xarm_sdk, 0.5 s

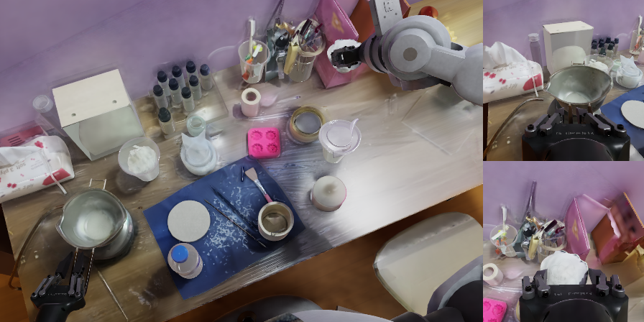R 528 -399 241, 56 -15 -81, -13 -99 9, 67. L 359 283 146, 79 -32 -52, -38 -93 0, 20. Camera 106 29 999, 34 -14 -93, -39 -92 0
right.set_servo_cartesian([527.6, -399.4, 240.7, 173.4, -35.1, -3.9])
right.set_gripper_position(558)
left.set_servo_cartesian([359.0, 282.8, 145.6, -179.6, -58.4, -22.5])
left.set_gripper_position(171)

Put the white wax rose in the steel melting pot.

right.set_servo_cartesian([589.4, -175.1, 246.7, 170.1, -34.4, 21.6])
right.set_gripper_position(212)
left.set_servo_cartesian([359.1, 282.8, 145.9, -179.5, -58.4, -22.6])
left.set_gripper_position(169)
